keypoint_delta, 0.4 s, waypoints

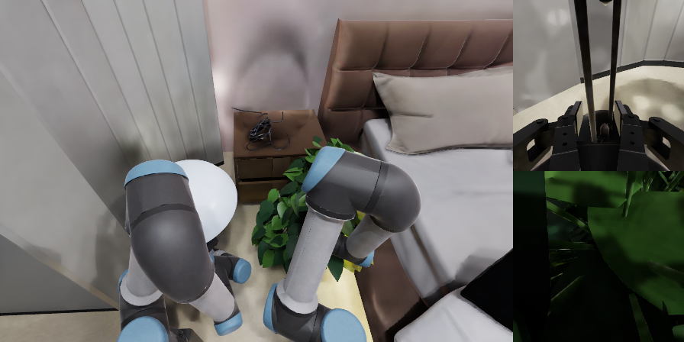R 226 943 635, -11 82 56, 94 -9 32, 36. L -255 959 447, -74 46 49, 56 2 83, 36. Camera 1187, 0 73 68, 100 0 0

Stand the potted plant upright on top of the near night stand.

R598510501542483544552507474 L500500500498500496503500504
